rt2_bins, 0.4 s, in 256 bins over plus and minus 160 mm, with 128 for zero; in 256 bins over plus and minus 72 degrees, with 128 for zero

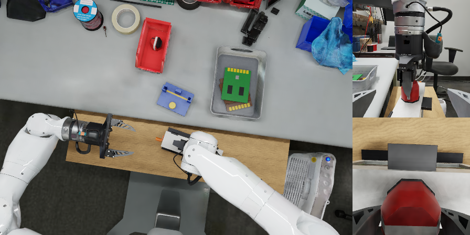R 370 -44 49, 0 0 -100, 18 98 0, 46. L 368 159 139, 0 -100 0, -100 0 0, 67. Camera 419 25 1004, 6 1 -100, 15 -99 0

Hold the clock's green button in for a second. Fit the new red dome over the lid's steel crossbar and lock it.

0 129 128 129 128 128 91 254 128 128 128 128 128 128 28
